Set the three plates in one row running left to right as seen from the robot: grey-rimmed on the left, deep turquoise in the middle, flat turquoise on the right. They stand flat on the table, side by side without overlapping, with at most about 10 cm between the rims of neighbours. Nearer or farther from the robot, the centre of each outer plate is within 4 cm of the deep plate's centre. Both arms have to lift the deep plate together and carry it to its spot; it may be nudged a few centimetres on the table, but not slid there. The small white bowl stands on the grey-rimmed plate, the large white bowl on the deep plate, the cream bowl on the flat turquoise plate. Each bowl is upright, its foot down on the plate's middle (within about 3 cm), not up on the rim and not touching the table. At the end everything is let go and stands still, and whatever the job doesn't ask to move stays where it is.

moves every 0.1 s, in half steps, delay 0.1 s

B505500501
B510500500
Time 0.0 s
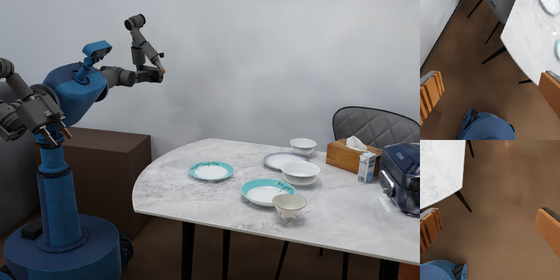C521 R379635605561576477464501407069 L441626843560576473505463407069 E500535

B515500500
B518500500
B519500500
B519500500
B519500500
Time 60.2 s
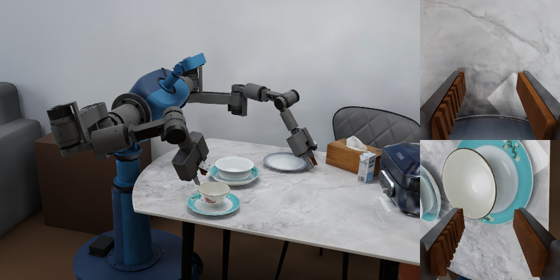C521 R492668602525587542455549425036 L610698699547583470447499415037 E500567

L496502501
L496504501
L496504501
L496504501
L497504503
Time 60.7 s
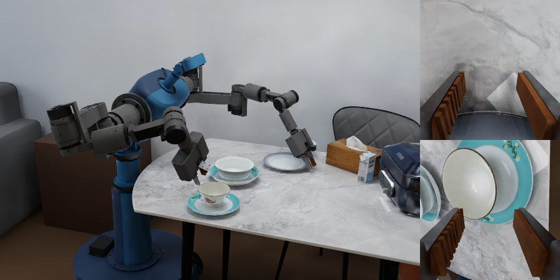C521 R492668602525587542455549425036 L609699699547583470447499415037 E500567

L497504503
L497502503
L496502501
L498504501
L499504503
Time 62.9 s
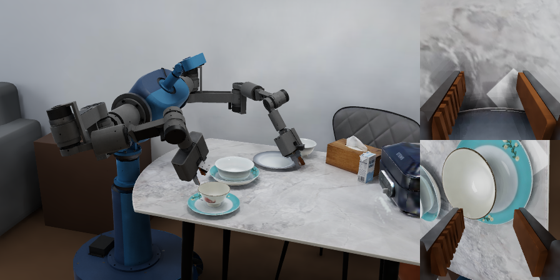C521 R492668602525587542455549425036 L597700706547583470447499415037 E500567

L485500512
L485500512
L480500514
L478500517
L485500512
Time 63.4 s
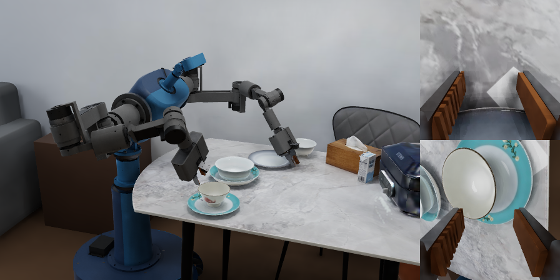C521 R492668602525587542455549425036 L592700709547583470447499415037 E500567

L485500510
L479500512
L478500517
L485498512
L485498512
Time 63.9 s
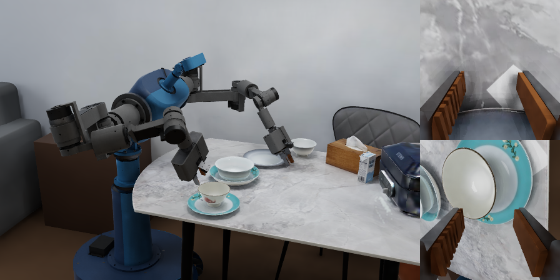C521 R492668602525587542455549425036 L587700712547583470447499415037 E500567

L480500514
L478500515
L485500510
L485500510
L480500514
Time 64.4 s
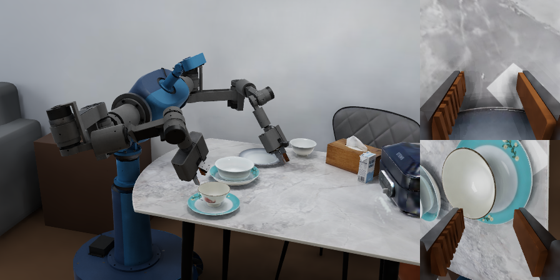C521 R492668602525587542455549425036 L582700715547583470447499415037 E500567

L477500517
L485500512
L485500510
L480500514
L476500515
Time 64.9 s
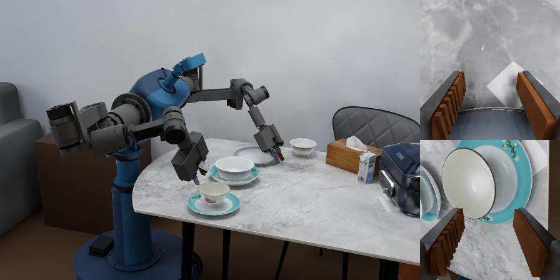C521 R492668602525587542455549425036 L576700719547583470447499415037 E500567

L485500510
L485500510
L480498514
L478498517
L485500512
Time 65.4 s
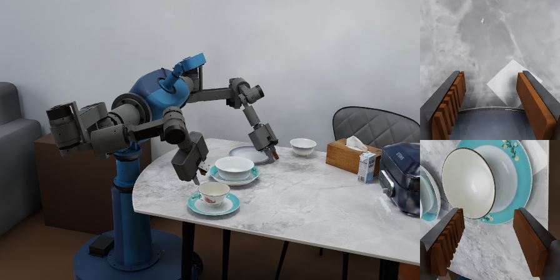C521 R492668602525587542455549425036 L571700722547583470447499415037 E500567

L499488503
L509476495
L507450495
L502430499
L491422505
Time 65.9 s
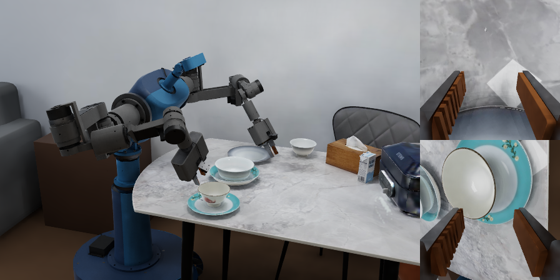C521 R492668602525587542455549425036 L571691722547583470447499415037 E500567

L485422510
L489454506
L498486501
hold
hold
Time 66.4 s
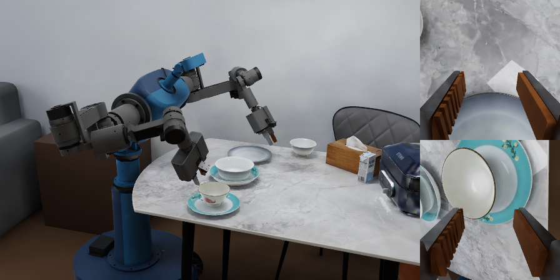C521 R492668602525587542455549425036 L569681723547583470447499415037 E500567

L508504510498494505500
L529508532491474521500
L555512561482452537500
L570514585471436547500
L578510599462426553500
L580504605459424551500
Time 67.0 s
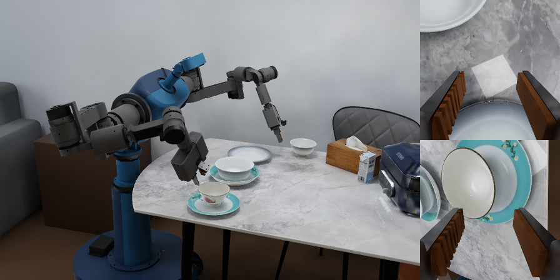C521 R492668602525587542455549426036 L584683740530590470496470405037 E500567

L574498601460430543500
L560494586467444532500
L536494557479466518500
L514498520492486507500
hold
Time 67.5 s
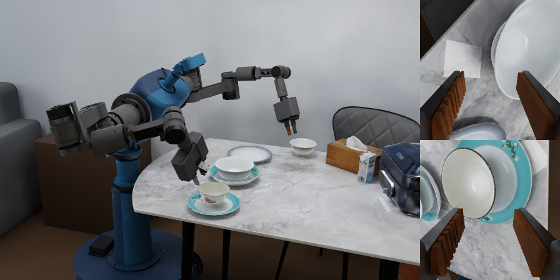C521 R492668602525587542455549425036 L597682759523588459544453423037 E500567

hold
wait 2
L503508497
L504516492
L503518490
L504514492
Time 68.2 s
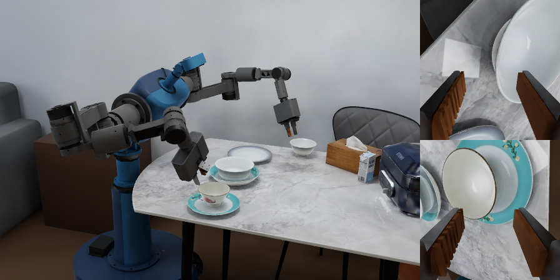C521 R492668602525587542455549425036 L597684757523588459543453423037 E500567

L504514494
L504514492
L504512494
L502510495
L502510495
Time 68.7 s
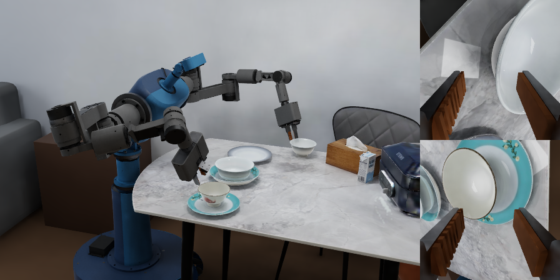C521 R492668602525587542455549425036 L598688755523588459544453423037 E500567

L502510495
L501508497
L501506497
L503506497
L503506497
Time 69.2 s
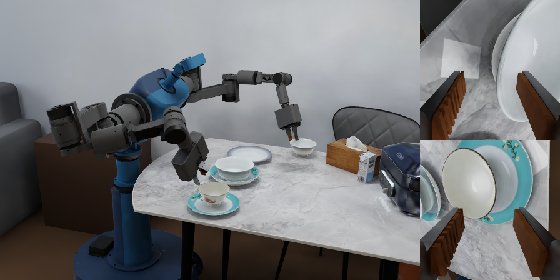C521 R492668602525587542455549425036 L598690755523588459544453423037 E500567

L501506497
L501506497
L501504497
L502504499
L502504499
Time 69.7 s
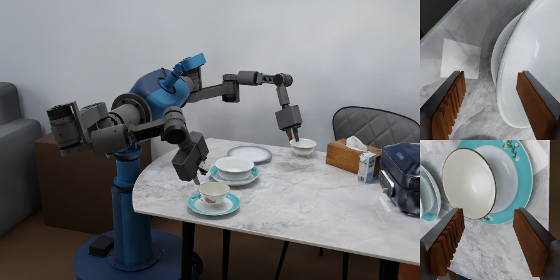C521 R492668602525587542455549425036 L599691754523588459544453423037 E500567

L501504497
L501504497
L501506497
L502506499
L500504500
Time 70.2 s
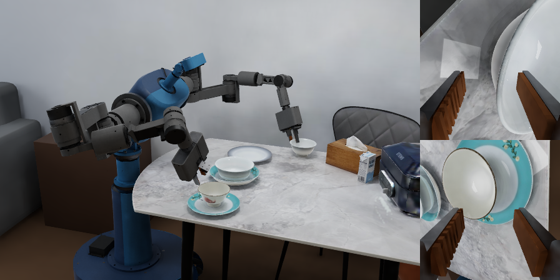C521 R492668602525587542455549425036 L599692753523588459544453423037 E500567

L499504498
L501504497
hold
hold
hold
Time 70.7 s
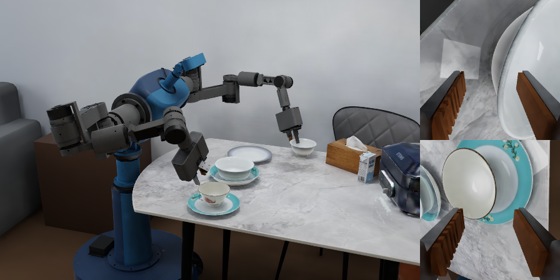C521 R492668602525587542455549425036 L599693753523588459544453423037 E500567

hold
L500500500500500500464
L500500500500500500464
L500500500500500500489
hold
hold
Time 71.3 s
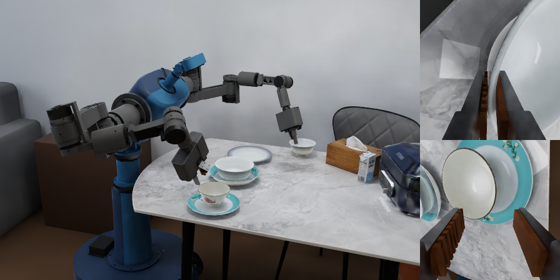C521 R492668602525587542455549425036 L599693753523588459544453424005 E500567

hold
L500488500
L500476500
L500454500
L500436500
L501458497
L501488497
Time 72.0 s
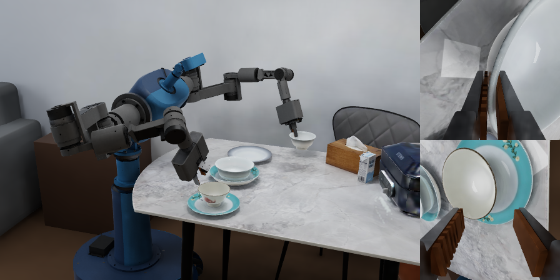C521 R492668602525587542455549425036 L599683753523588459543453423005 E500567

hold
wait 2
L488502496500506500497
L452504492500520500497
L407506485503538501497
L373508485503550501497
